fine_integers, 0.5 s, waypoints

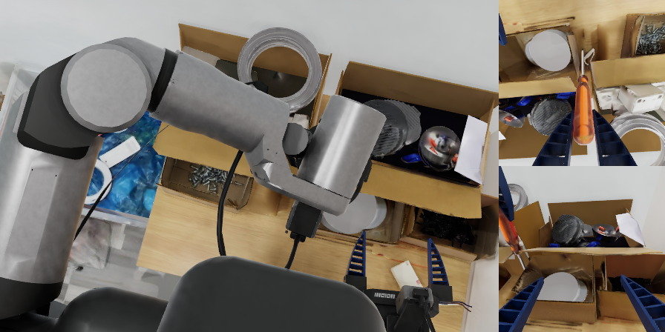R 243 -217 145, 96 13 -26, 12 -99 -5, 102. L 339 -70 214, 21 -1 -98, 8 100 1, 23. Camera 120 -5 1146, 19 4 -98, 23 -97 0
24336,-21738,14511,-24042,-1047,-18420,10220,33921,-6990,21368,1202,29262,-34,2349

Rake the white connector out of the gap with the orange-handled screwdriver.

24336,-21738,14511,-24042,-1047,-18420,10220,33505,-7015,21534,1196,29454,3,0
